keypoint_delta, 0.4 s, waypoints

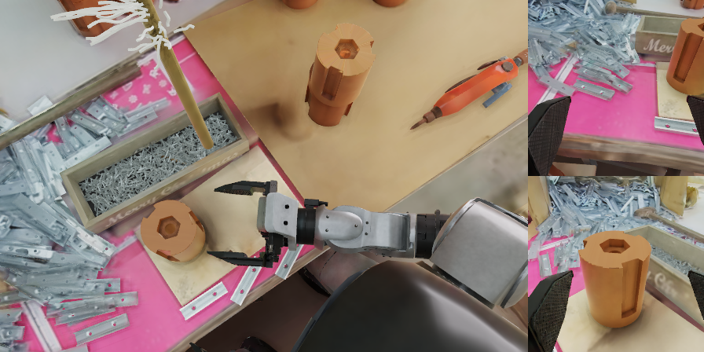R -62 638 114, -99 11 8, 8 0 100, 81. L -117 631 -78, -67 31 68, 71 2 70, 82. Camera 756, 0 96 27, 100 0 0

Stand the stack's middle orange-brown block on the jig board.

R636456517485496571546496566 L500500500
